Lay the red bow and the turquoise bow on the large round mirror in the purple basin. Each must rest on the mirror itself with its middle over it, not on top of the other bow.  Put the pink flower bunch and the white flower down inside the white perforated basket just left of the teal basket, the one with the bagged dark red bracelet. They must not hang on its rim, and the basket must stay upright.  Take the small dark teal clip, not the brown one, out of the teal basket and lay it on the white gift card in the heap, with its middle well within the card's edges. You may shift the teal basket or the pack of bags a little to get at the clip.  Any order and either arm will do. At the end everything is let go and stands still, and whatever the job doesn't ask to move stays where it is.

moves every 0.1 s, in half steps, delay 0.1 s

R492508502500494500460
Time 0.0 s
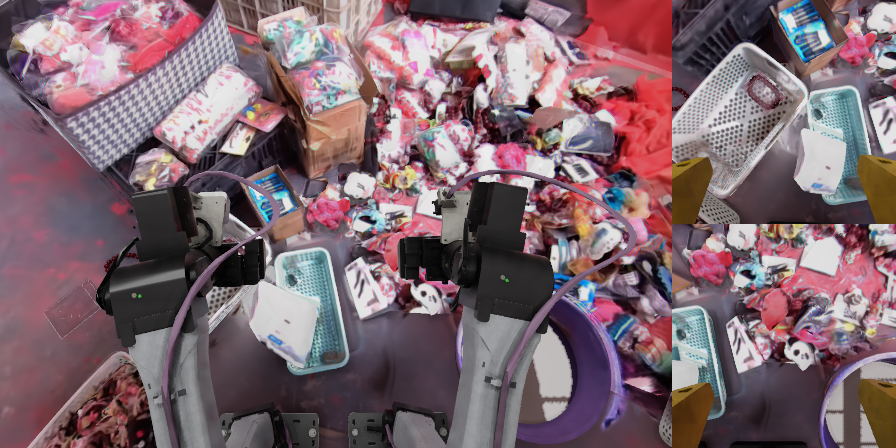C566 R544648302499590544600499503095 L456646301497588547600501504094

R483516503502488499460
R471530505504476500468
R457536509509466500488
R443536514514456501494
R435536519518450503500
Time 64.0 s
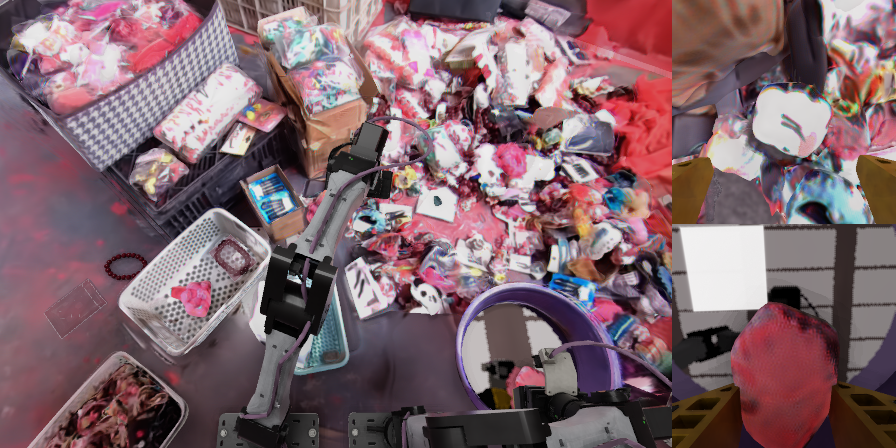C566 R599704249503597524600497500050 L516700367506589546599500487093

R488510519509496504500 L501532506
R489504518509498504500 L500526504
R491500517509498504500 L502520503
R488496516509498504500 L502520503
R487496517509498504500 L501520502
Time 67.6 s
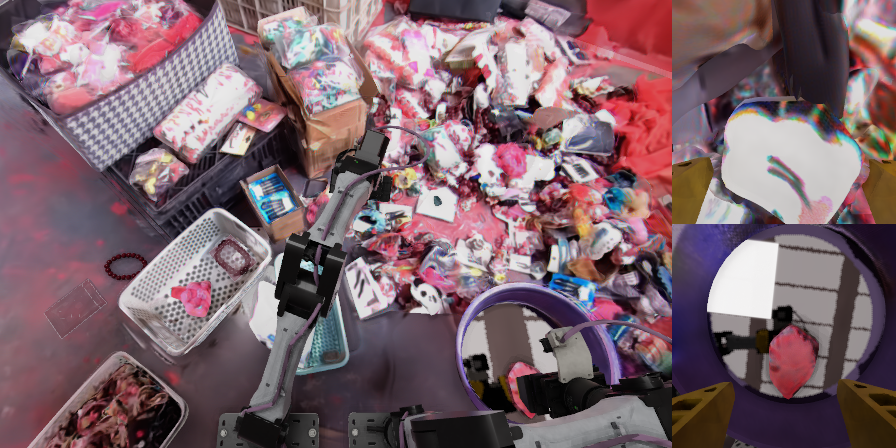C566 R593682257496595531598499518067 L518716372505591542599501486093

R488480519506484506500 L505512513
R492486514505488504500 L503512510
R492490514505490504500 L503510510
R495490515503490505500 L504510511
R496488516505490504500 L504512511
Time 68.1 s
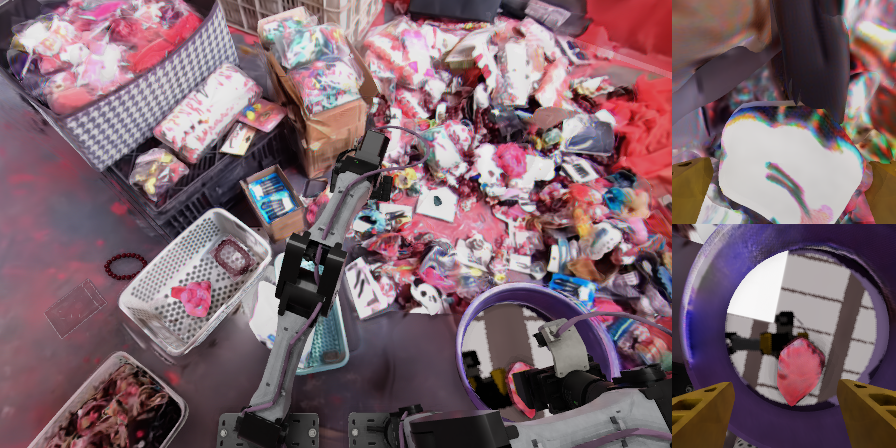C566 R590679259492594532597499525067 L518716373505590542599501486093

R497486515505490504500 L502514512
R497494511503492505500 L502514508
R500498507503496505500 L502510508
R503500505 L504508507
R505500504 L504508507
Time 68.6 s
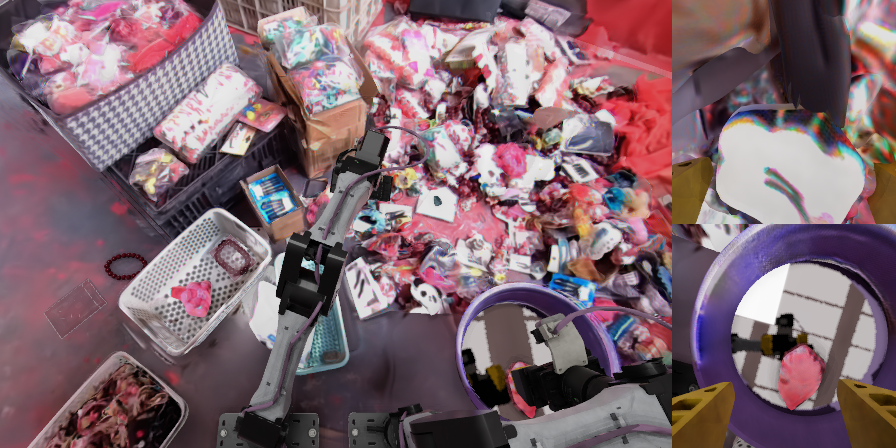C566 R589677261490594533596499529067 L518717373505590542599501486093

R505500504 L504508507
R506500503 L501508506
R506502503 L500506504
hold
hold
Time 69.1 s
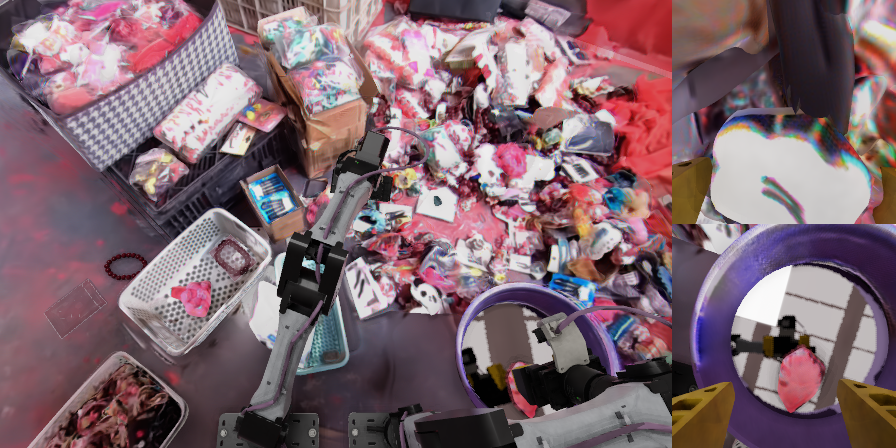C566 R589678261489593534595501530067 L519718374505590542599501486093

hold
hold
hold
hold
R500500500500500500527 L500500500500500500494
R500500500500500500527 L500500500500500500494
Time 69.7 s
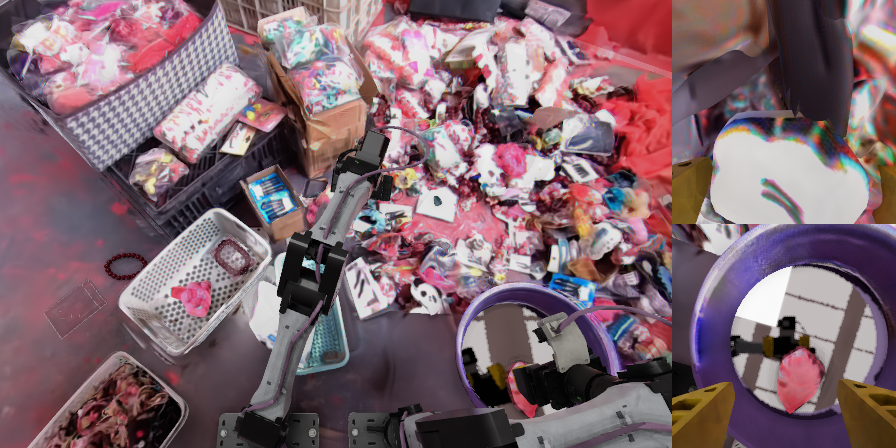C566 R590678262489593534595501530073 L519718374505590543599500486092

R500500500500500500515 L500500500500500500488
L500500500500500500488
L500500500500500500488
L500500500500500500488
L500500500500500500488
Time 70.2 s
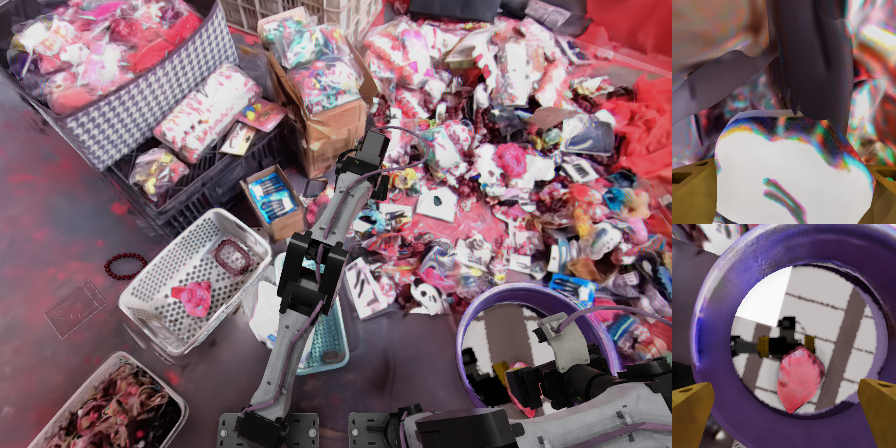C566 R590678262489593534595501530094 L519718374505590543599500486075

L500500500500500500488
L500500500500500500494
L500500500500500500494
R492500509 L500480491500500500494
R483500519 L500462484500500500504
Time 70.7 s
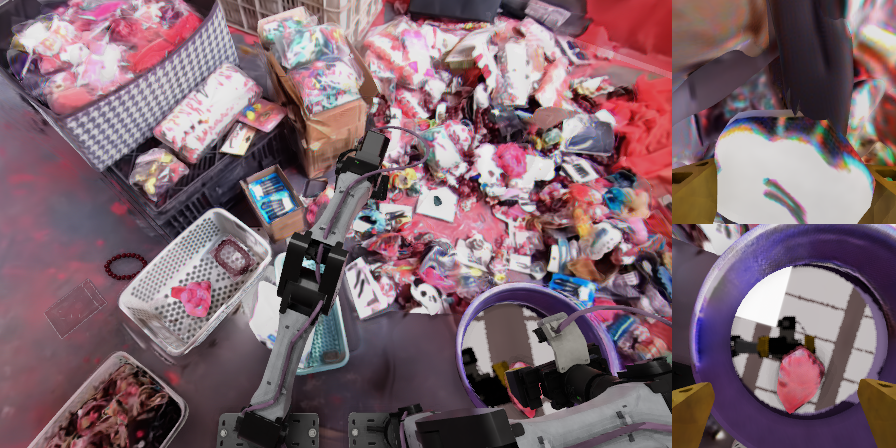C566 R590678262489593534595501530094 L519718374505590543599500486075

R474502531 L498436471
R466502538 L495410459500496500500
R467500535 L495394455
R468500537501506497500 L497376454504494500500
R468500541501506497500 L493376451504492500500
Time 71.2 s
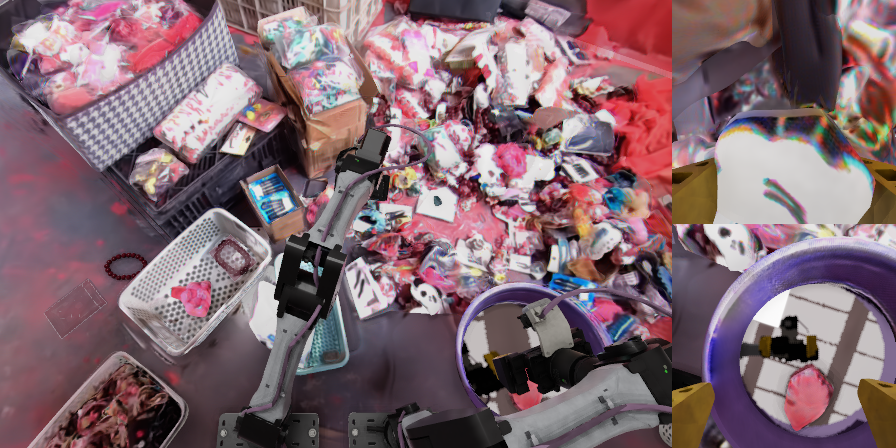C566 R584678268486593533594502533094 L519709370506590542599499488075

R466504545501506497500 L487386445501490502500
R474502535501508497500 L483412450499492505500
R474502535501510497500 L473420444499490505500
R472502539500510496500 L464420437499490505500
R466504545500508496500 L459408429500488504500
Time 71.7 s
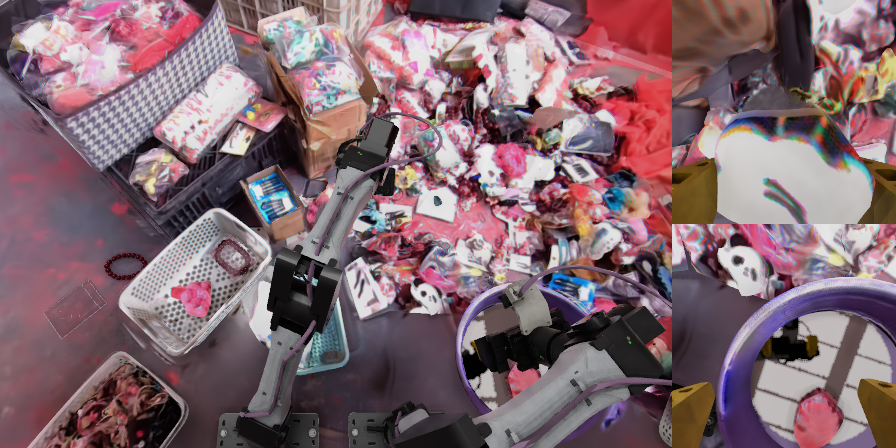C566 R577678276485593533594503535094 L518696364505590542600498491075

R476504534501510495500 L465414442503490505500
R480504534501512495500 L456420440505490504500
R478504538500512493500 L448436433503490505500
R471504546500508493500 L436444421499490505500
R481504536500510493500 L447446440503492505500
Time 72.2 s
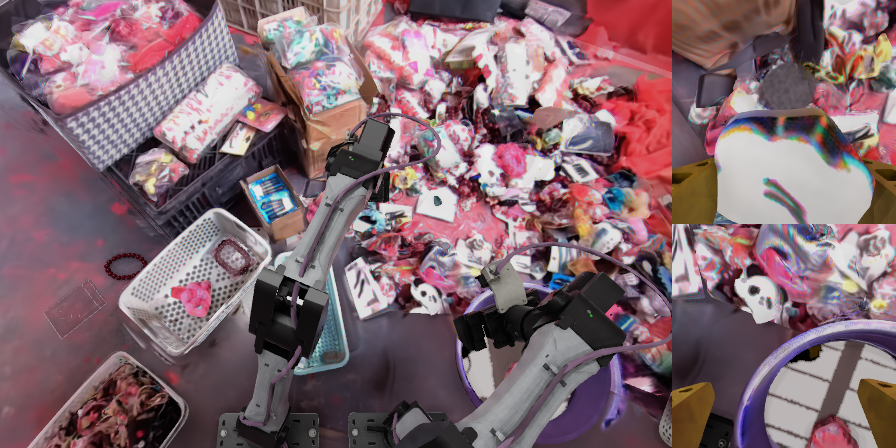C566 R569678285483593533593504535094 L513685353503591542600499496075

R483504535500512493500 L439448442505490504500
R481504539500512493500 L428460438505488504500
R474504547500510493500 L415468429503486505500
R482504538500510493500 L430466446506488503500
R486504540502512492500 L431462452508490502500
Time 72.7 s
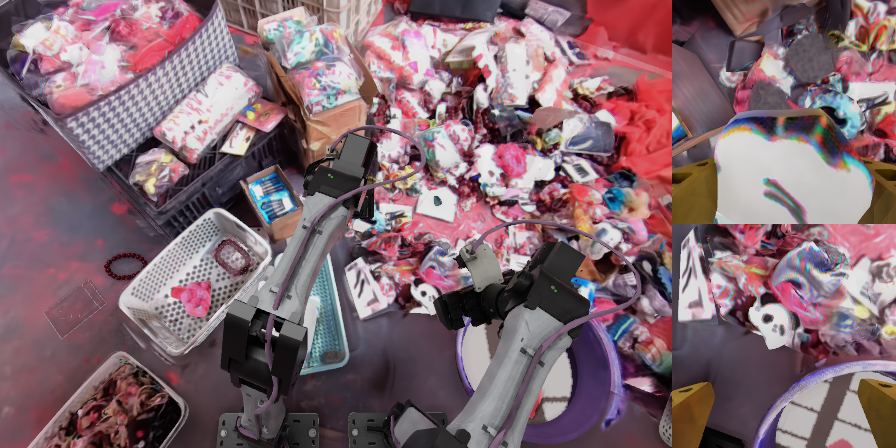C566 R561678293483593532593505536094 L503681341500592540600500501075

R485506546502512492500 L429466453508490502500
R478506554502510492500 L416474442506490503500
R486506545500510493500 L431474452506492503500
R490504547503512494500 L432472454506494503500
R490498554505512493500 L429476456506496503500
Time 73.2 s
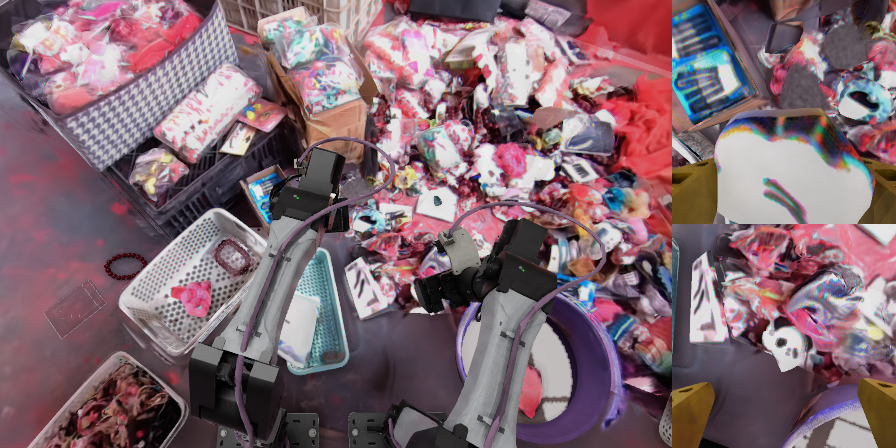C566 R554680300483594530593506535094 L490676333497590543600499509075

R481496564507510492500 L416482446502496503500
R489494557508510491500 L430482455
R490498554508510491500 L433480460504498502500
R489500557508510491500 L431486456501498502500
R480502566508508491500 L418492450
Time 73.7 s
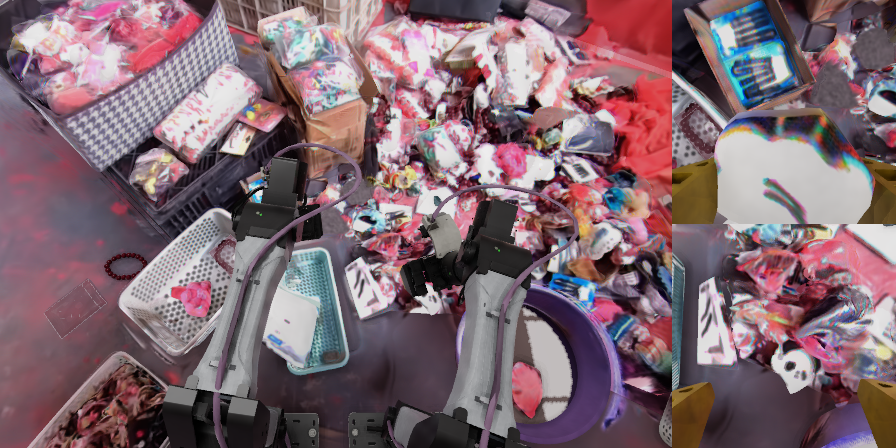C566 R548681307483594529593505535094 L477674328494590544599500514075

R488502560509510492500 L432488458501498502500
R490504559509510492500 L435488459
R488508560509510492500 L433490463501502502500
R480510569509508492500 L419494459499500503500
R486508561509508492500 L435494463
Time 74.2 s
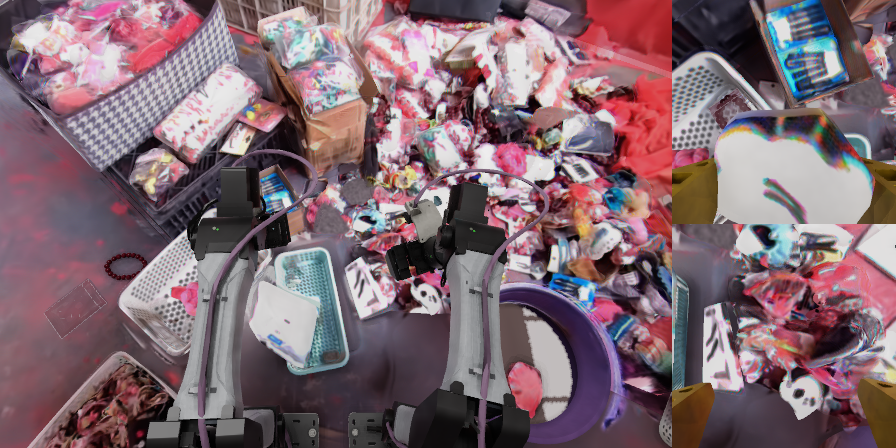C566 R542684315484595528593505536094 L461673323492589544598499520074

R488510560511510491500 L442498467499502503500
R489514562512510493500 L438504469498502501500
R481518568512508493500 L423508466500500500500
R486514561512508493500 L439506470
R486516561514508492500 L453526478501502502500
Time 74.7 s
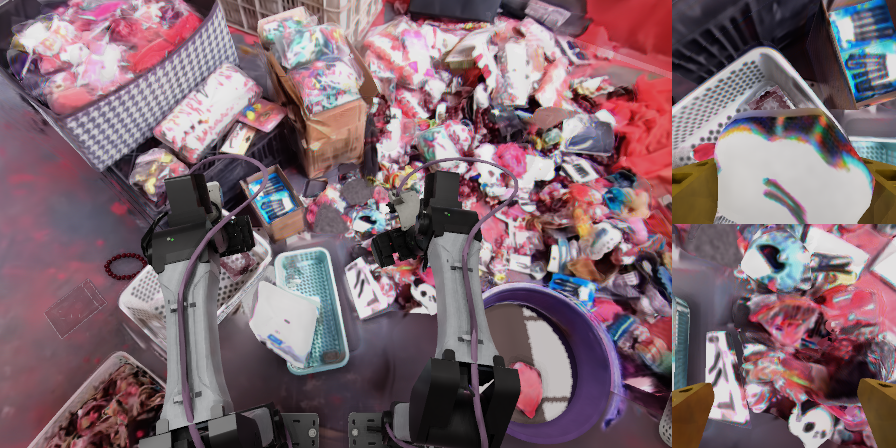C566 R536689322484595527593506536094 L444673319488590543597500526074

R486516564514508492500 L461544488501504502500
R481524571514508492500 L453560490503500501500
R486518561513508495500 L459546493
R489516557513508495500 L473556501503500501500
R491512556513508495500 L489566509504500502500
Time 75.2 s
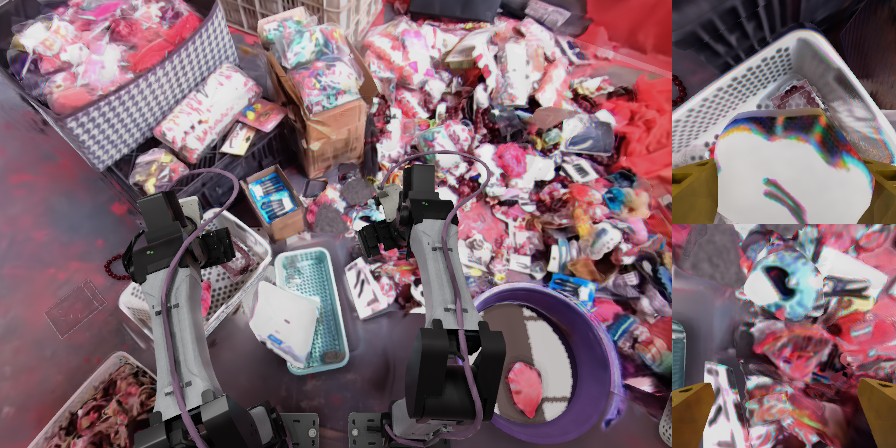C566 R530695330485595527593505535094 L434683317487590542596500529074

R486516564515508494500 L491586508503498501500
R490514554513506495500 L491572505
R490514552513506495500 L489566509505496501500
R493510552513506495500 L488560511509494504500
R490510554513506495500 L491562508506492503500
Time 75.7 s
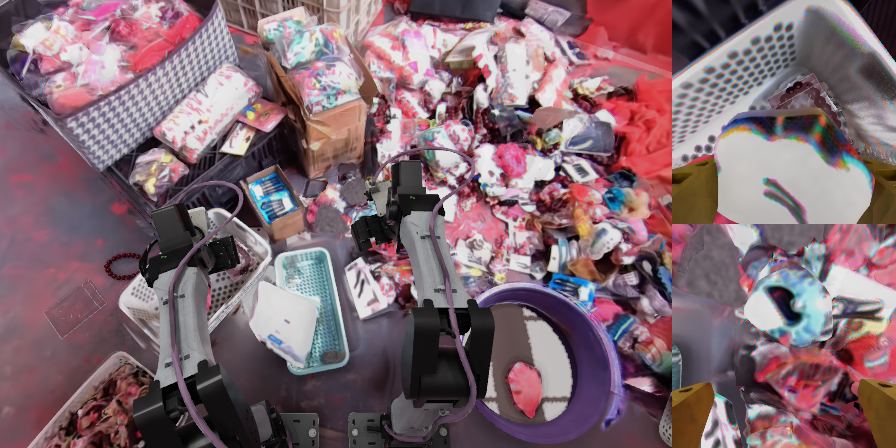C566 R527700335485595527593505535094 L434696318487590541596500530074

R492508546513506495500 L491552505504494502500
R495508540513506495500 L492540507505496504500
R499506538512508493500 L493532504505498504500
R500506537512506493500 L496532500
R501506534510506494500 L498532497
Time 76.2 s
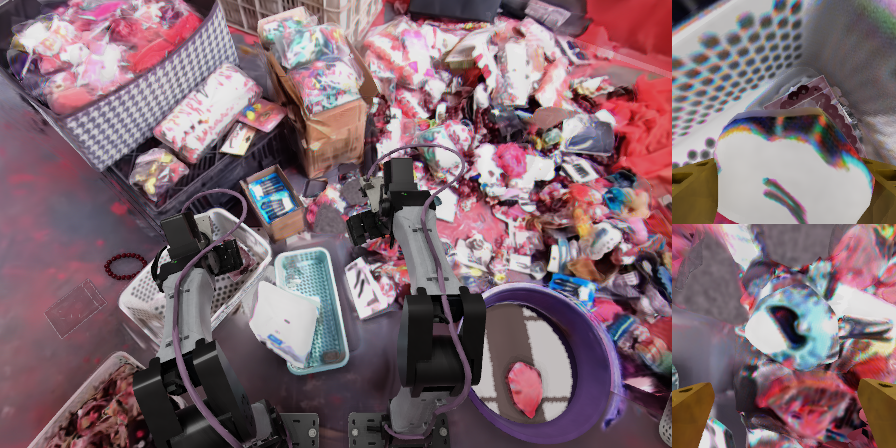C566 R525703338485595528593504535094 L433706320487589543595499531074

R501502534511506496500 L499528494
R503498533511506496500 L499522494
R502500531513506495500 L498522492
R502502531511506496500 L500522491
R501504530511506496500 L500526488
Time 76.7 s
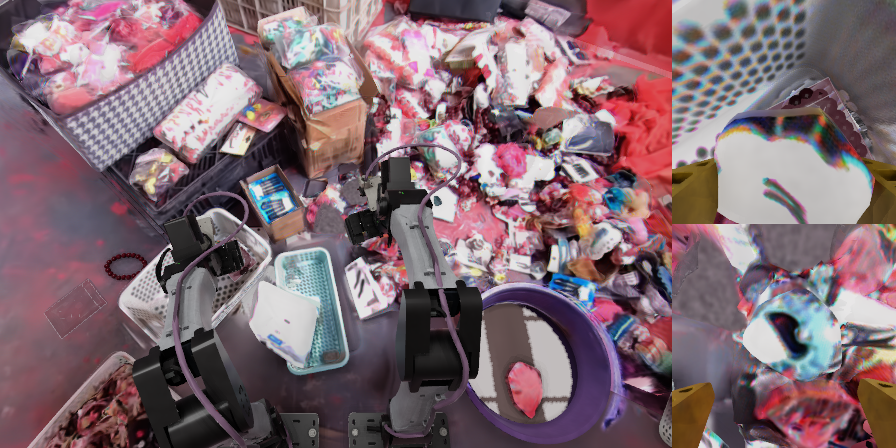C566 R524704340485595528594504535094 L433710322486589544595499532074

R503506526510506494500 L502524487
R503502526510506494500 L500518488
R504500523510504494500 L500512488
R506500522509504495500 L502508487
R505500520509504495500 L502508487
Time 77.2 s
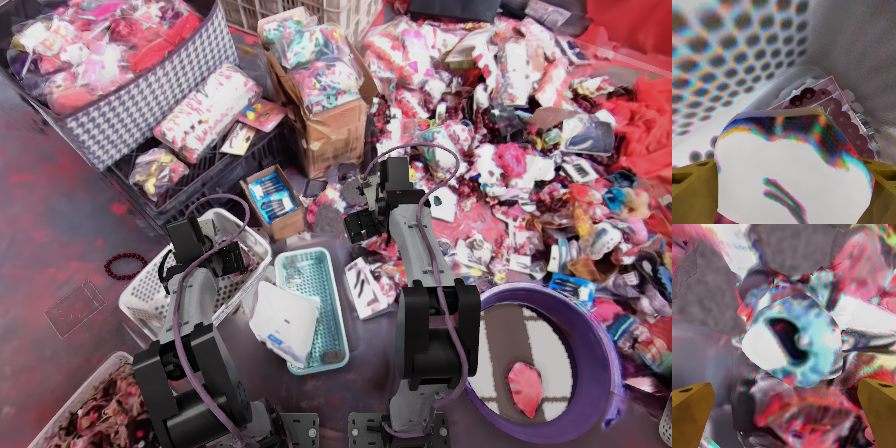C566 R524705341486595529594504535094 L432712322486589544595499532074

R505500520509504495500 L503508485
R504500519509504495500 L502506487
R503500514505504497500 L500502493
R502500508 L499496498
R501502502 L497494499
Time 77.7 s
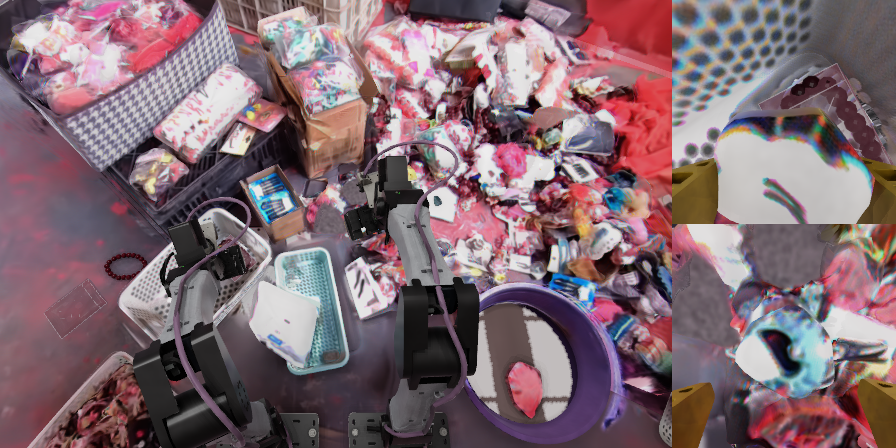C566 R524705343488594533594500533094 L433714320486590542595500532074

L498494501
L500494500
L500494500
L500494500
L499494503
L499496503
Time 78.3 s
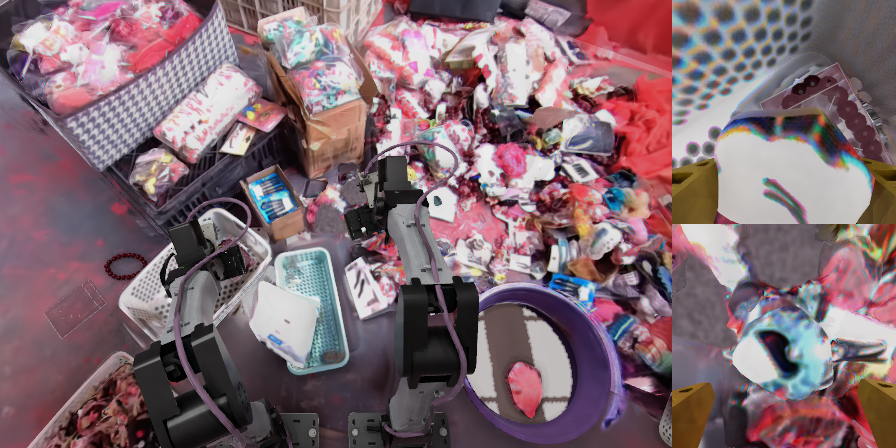C566 R524705343489594533595500533094 L433713320486589542595500532074

hold
hold
R498504501 L501496502502500499518
R498510501 L501496502502500499518
R497518502 L501494502500500500512
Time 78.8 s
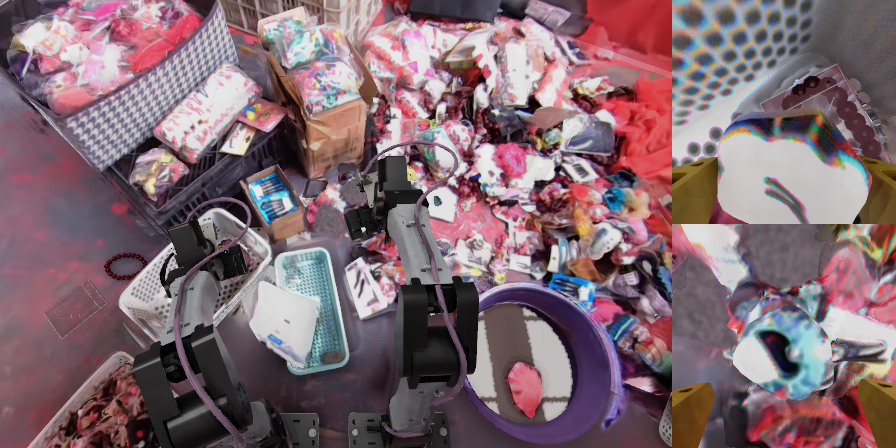C566 R524705343489594533594500533094 L433713320485589542595500532085

R496526505 L500494500
R494534506 L500480500
R494540506 L501464497
R496542505 L501434497
R497542502 L501412497
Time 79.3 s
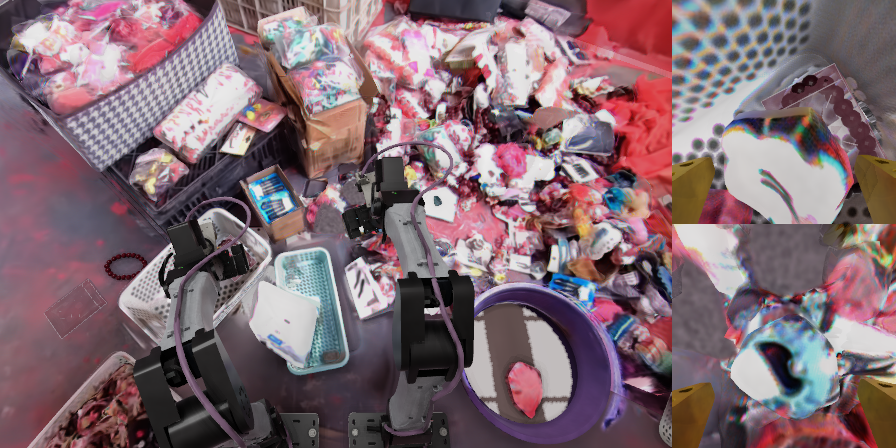C566 R523708346488593534594500533094 L433710319485589542595500532092

R499534498 L501428497
R501528497 L506432490
R501526497 L508438482493500495500
R501526497 L507430480491500496500
R500524496 L505446485
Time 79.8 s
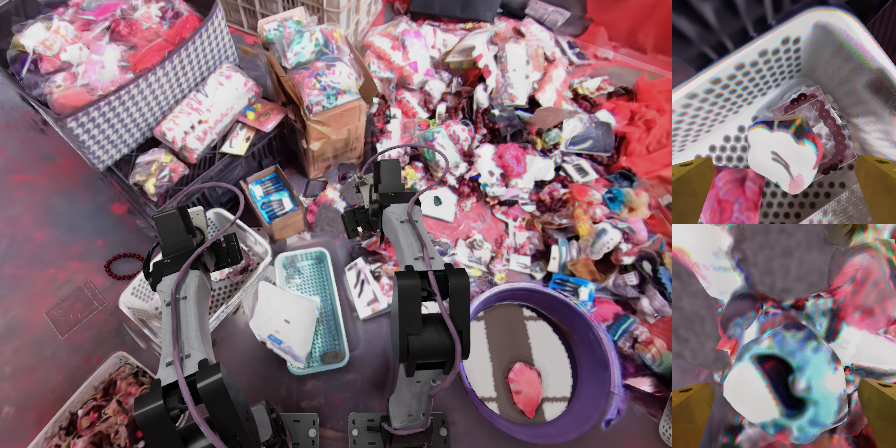C566 R523712347488593534594500533094 L433695320484588545595500532092

R500524493 L505450485
R500522493 L506462483494500497500
R500522493 L505460485494500497500
R502522492 L503456489
R501522490 L504460491
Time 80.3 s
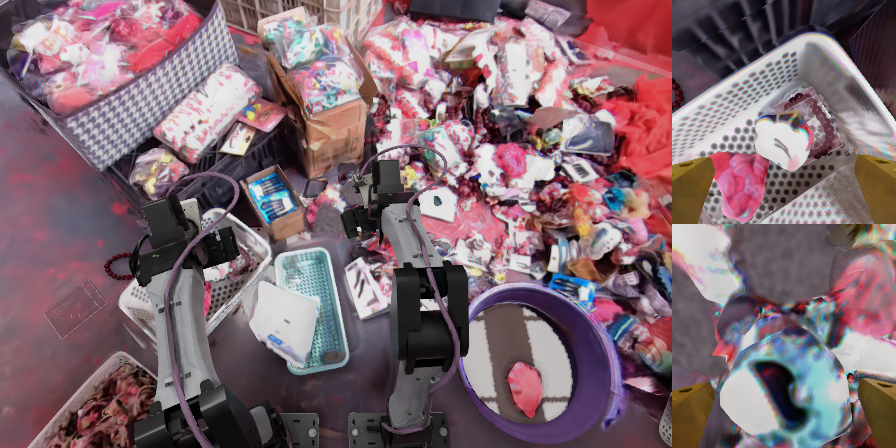C566 R523713348488593534594500533094 L433685318485588544595500532092

R501520490 L502470492
R501520490 L502478492
R501520490 L502478492
R501522490 L501476495
R502518492 L500472496
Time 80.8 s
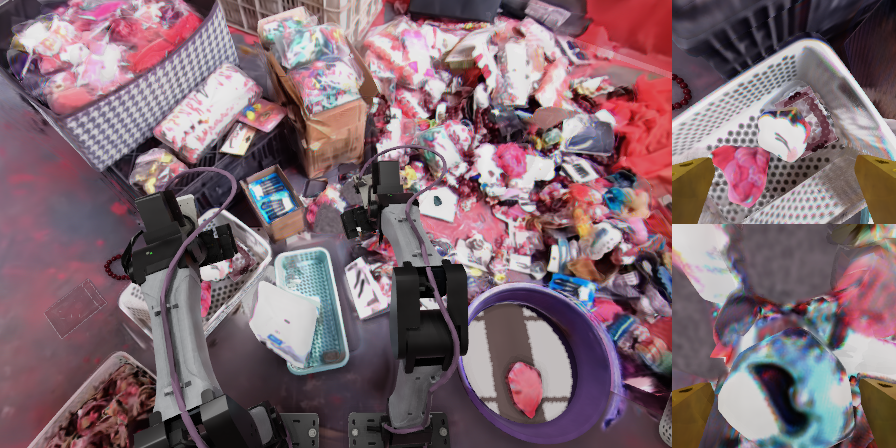C566 R522714348488593534594500533094 L434680317485589543595500532092

R501512495 L501472497
R502504499 L501480497
R502504499 L501486497
L499492498
L499490498
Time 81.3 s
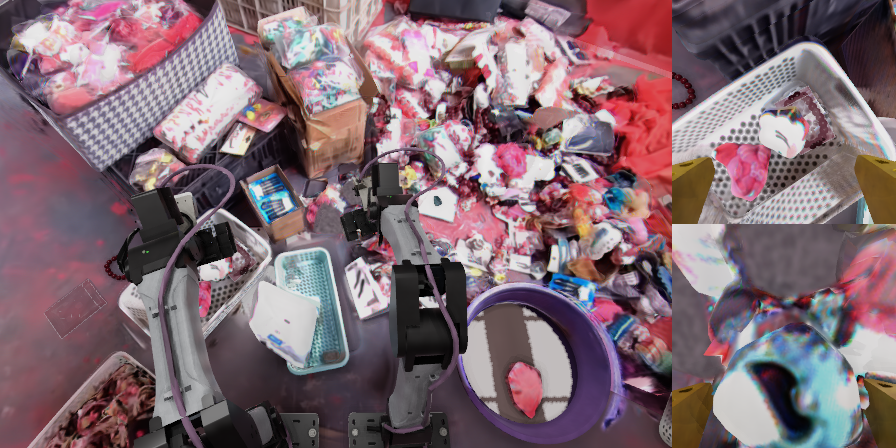C566 R522716347488594533594500533094 L434678317485589543595500532092

R501504497 L498490501
R501504497 L498490501
L498492501
hold
hold
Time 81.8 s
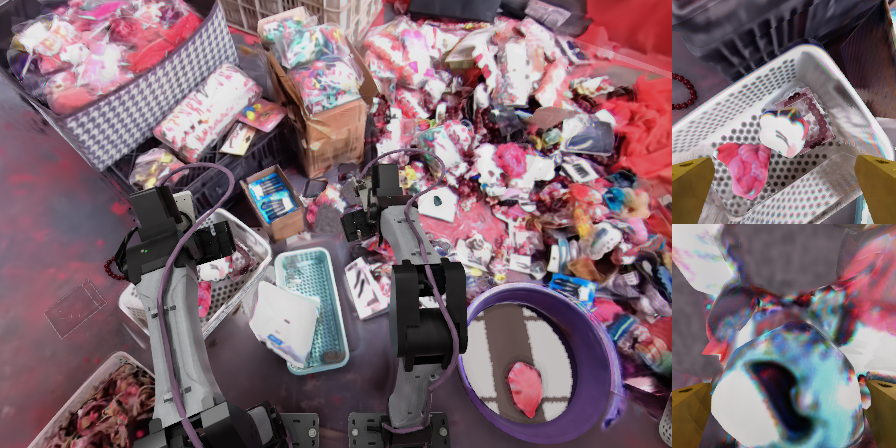C566 R523716347488594533594500533094 L434677317485589543595500532092

hold
hold
hold
R500500500500500500494
R500500500500500500494
R500500500500500500488
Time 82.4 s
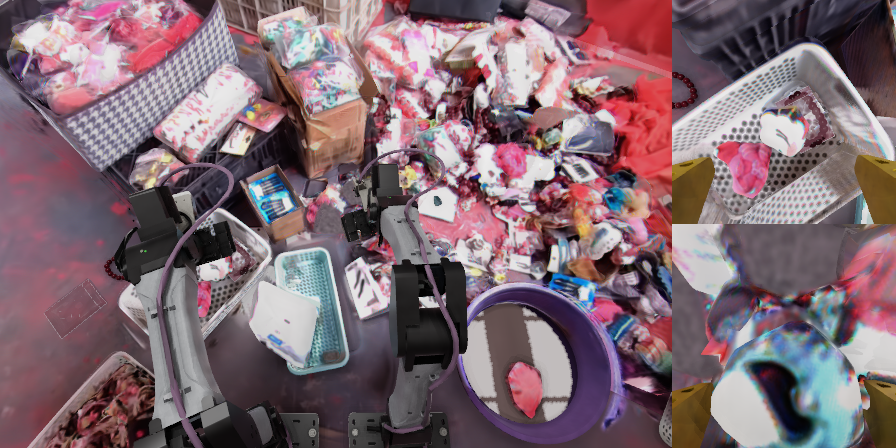C566 R523716347488594533594500533090 L434677317485589543595500532092

R500500500500500500488
R500500500500500500488
R500500500500500500488
R500500500500500500488
R500498500500500500488
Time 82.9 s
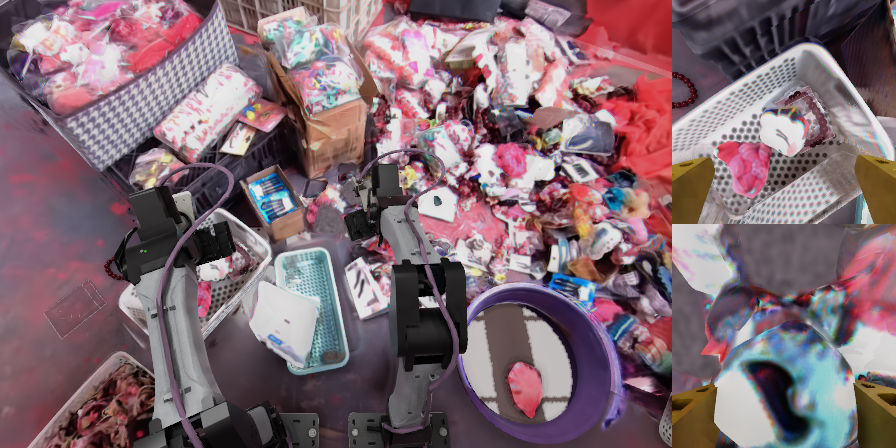C566 R523717347489594533594500533075 L434677317485589543595500532092

R500498500500500500494
R500498500500500500494
R502480496500500500494
R503462494500500500504
R508426486
R511392480
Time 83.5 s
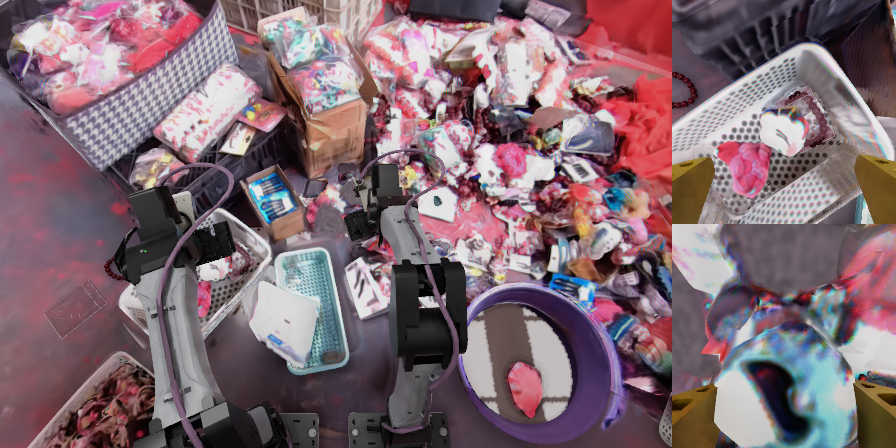C566 R523716346489594532594500533075 L434677317485589543595500532092

R521352472
R528324468507498500500
R525362472507498500500
R540384449
R553402428
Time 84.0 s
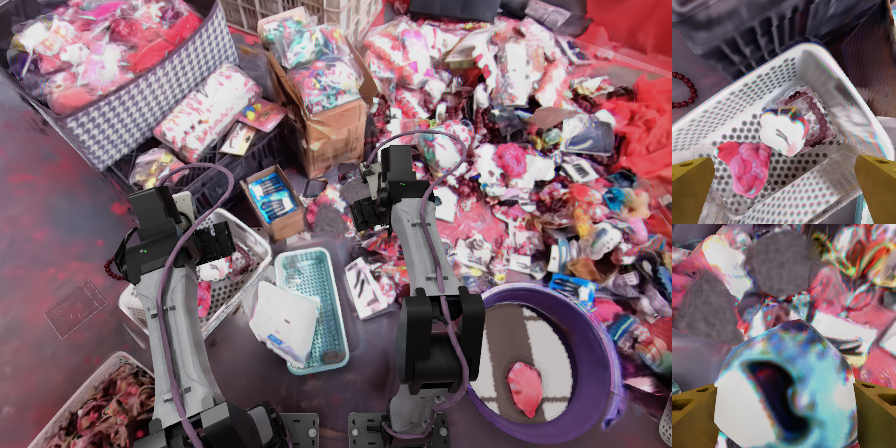C566 R526695343489593534595499532075 L434677317485589543595500532092

R563414418
R565420417
R557434419502494503500
R534458434499492503500
R533474437499490503500
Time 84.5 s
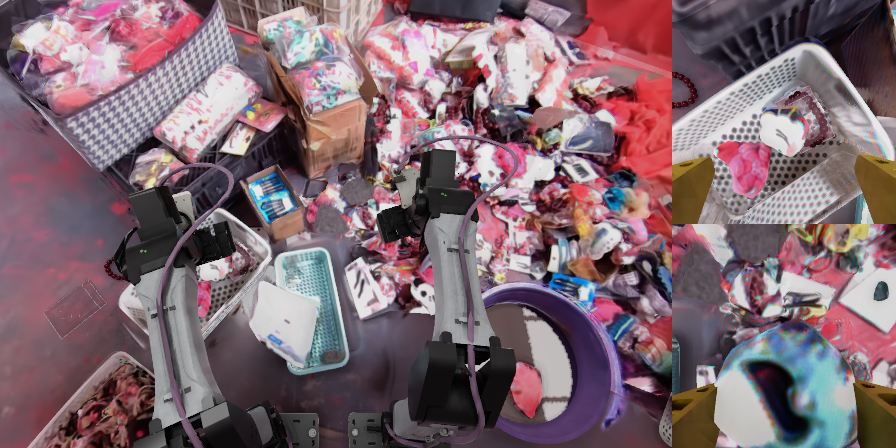C566 R539683331491594533596499529075 L434677317485589543595500532092

R539480436499490503500
R551480425502490503500
R542472441504492502500
R538472441505490501500
R537474440506490503500
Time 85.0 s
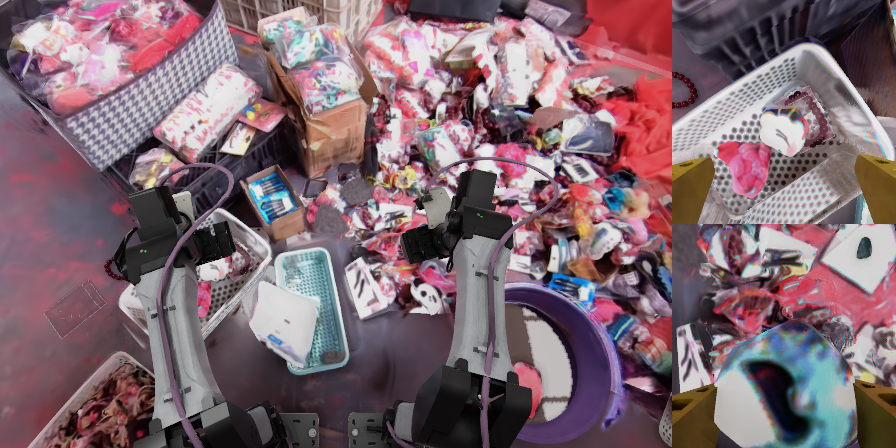C566 R550682320491594532596500529075 L434677317485589543595500532092

R544480429505490504500
R536478442504492502500
R533478444505490501500
R532480440505488501500
R542482428505488504500
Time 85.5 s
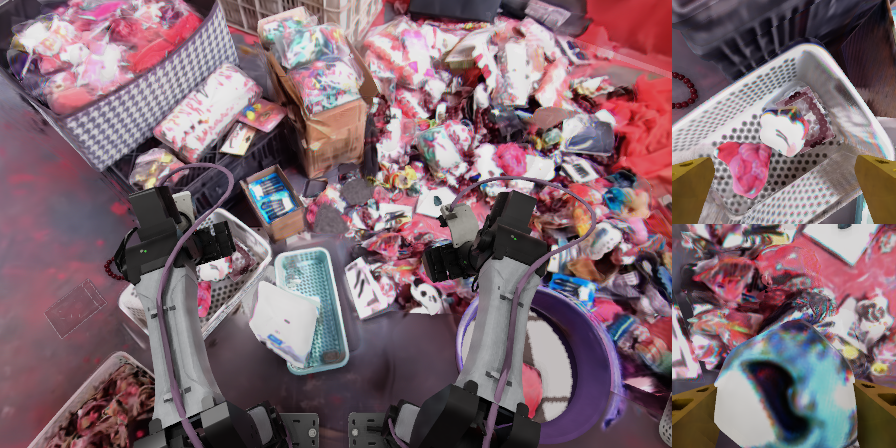C566 R559682311490594532596500529075 L434677317485589543595500532092

R531478441504490502500
R527480443505488504500
R528482440505486504500
R538480430505488504500
R527480443505490501500
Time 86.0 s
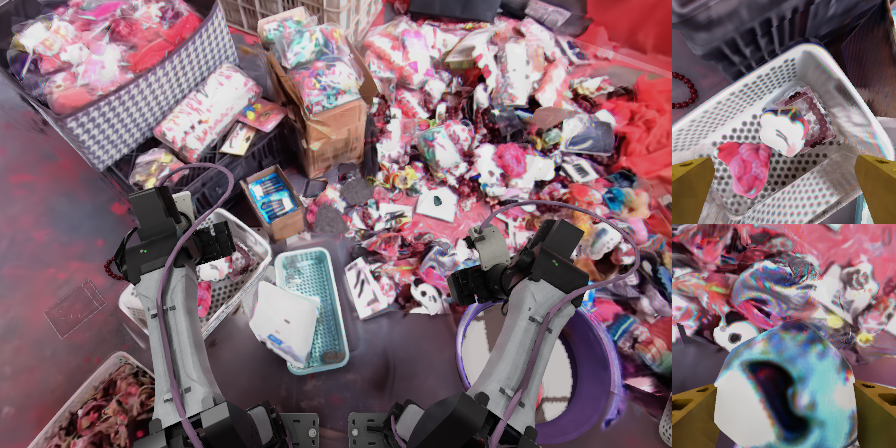C566 R572681298490594531596501528075 L434677317485589543595500532092

R521478444506488503500
R525478442506486503500
R536478434506488503500
R527478450505490501500
R525482456508488502500
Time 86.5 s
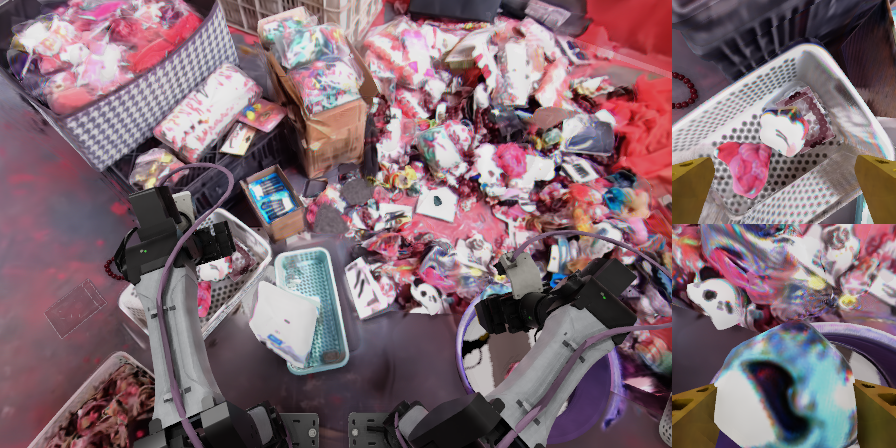C566 R582681288490594531596501528075 L434677317485589543595500532092

R531490454506488503500
R542496444507490505500
R531492457506490503500
R517512469506488503500
R510534478506488503500
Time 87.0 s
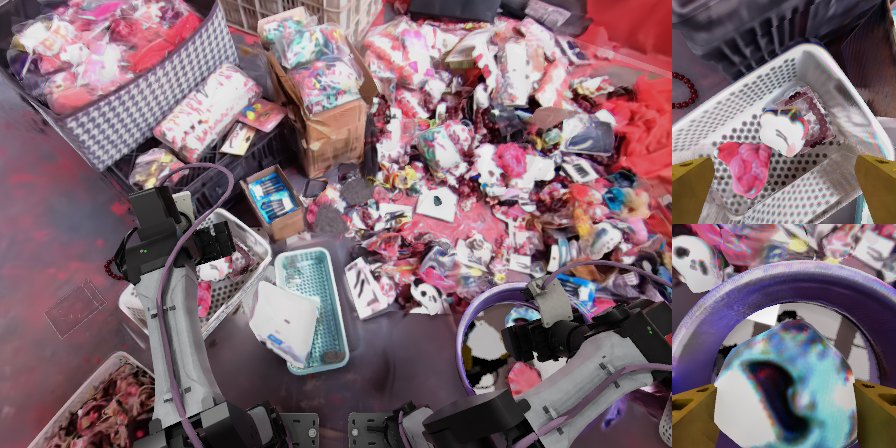C566 R591683277490594532596501528075 L434677317485589543595500532092

R513552479506490503500
R508568486506492503500
R504564500507494500500
R499556510509494500500
R502534512510496497500
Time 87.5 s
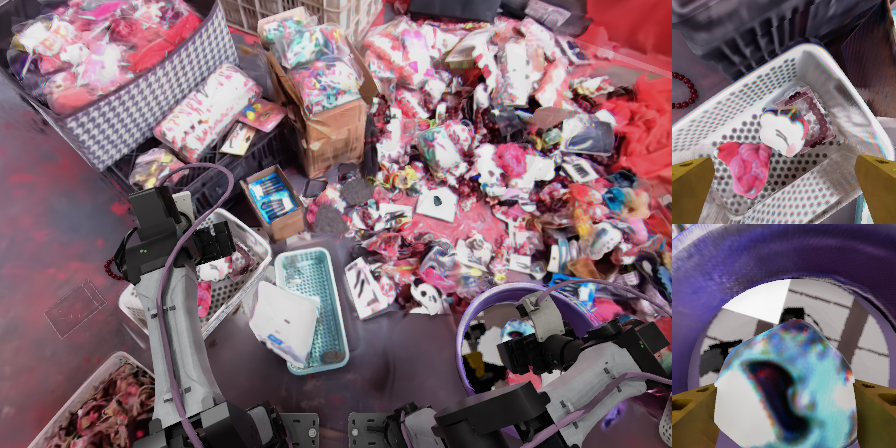C566 R593696274487594530595503531075 L434677317485589543595500532092

R502526512510496497500
R500522512509496500500
R494522510507496500500
R492520509506496503500
R492514509506496503500
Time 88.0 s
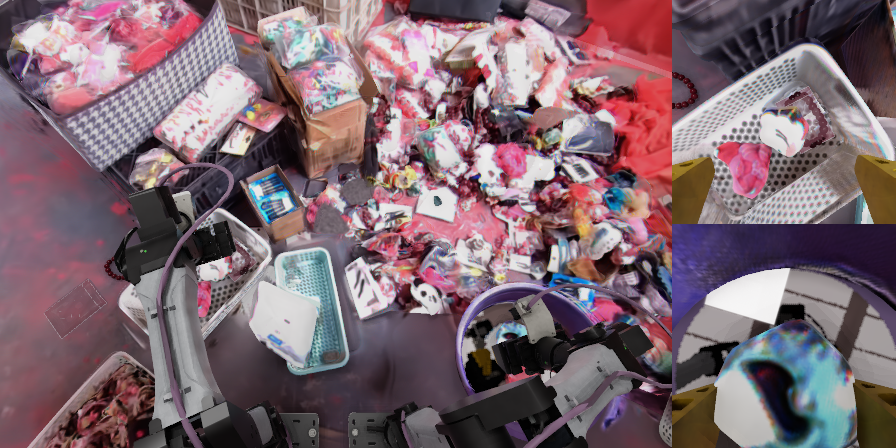C566 R594703274489594531595501532075 L434677317485589543595500532092

R492506509506496503500
R489506509506496503500
R486508508506496503500
R486512508507496505500
R488508507506496506500
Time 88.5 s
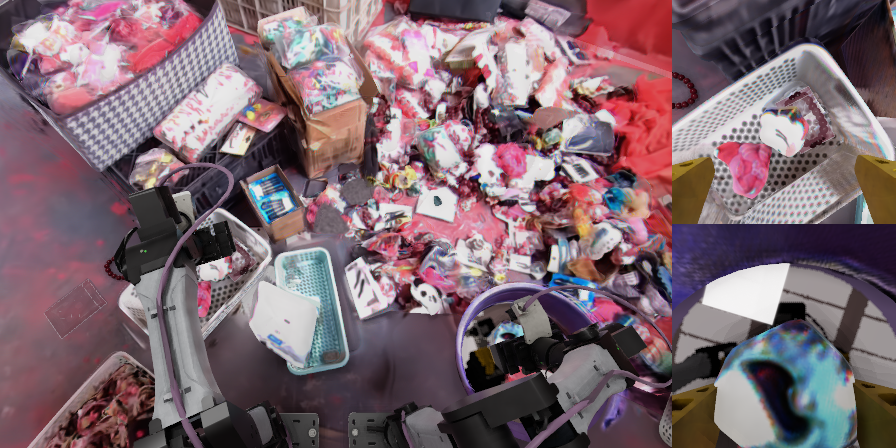C566 R594706275489594532595500532075 L434677317485589543595500532092

R489502509506498506500
R488496507506498503500
R488492507506498503500
R485492506506496506500
R487490505506496506500
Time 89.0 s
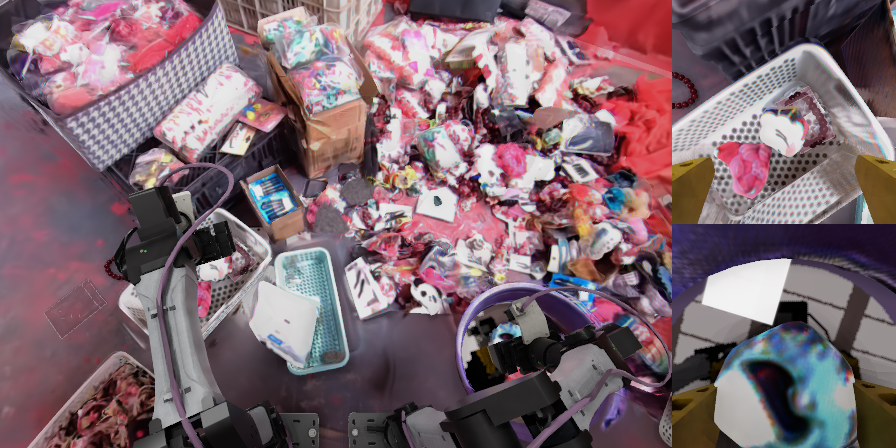C566 R594708275489594532595500532075 L434677317485589543595500532092

R487490505505498504500
R490490503
R494492501
R496492500
R500494500
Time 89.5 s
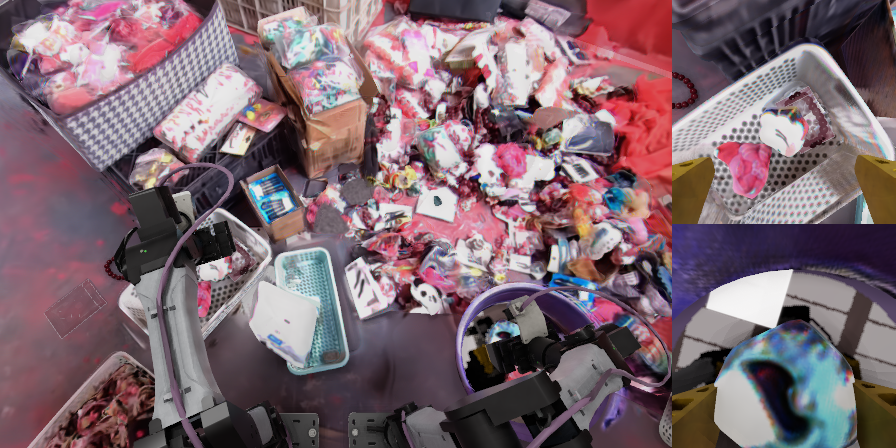C566 R593708276486593534595502532075 L434677317485589543595500532092

R502494499
R503494501
R503496501
hold
hold
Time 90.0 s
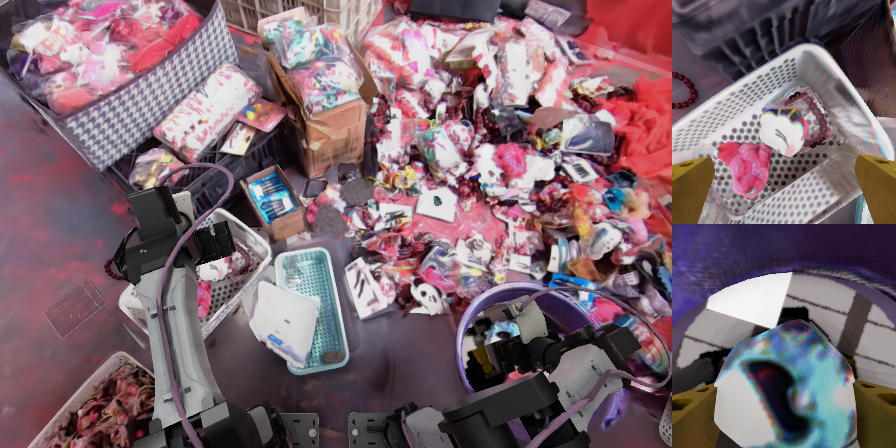C566 R592707276487593534594501533075 L434677317485589543595500532092

hold
R503498501500500500518
R503498501500500500518
R502496499500500500512
R502496499
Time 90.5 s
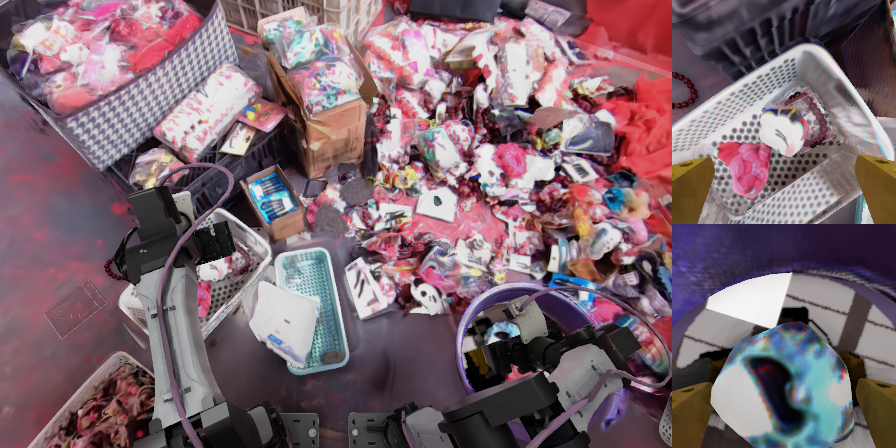C566 R592707276487593534594501533092 L434677317485589543595500532092

R502478499
R502460496
R503426494
R500402491
R496384484
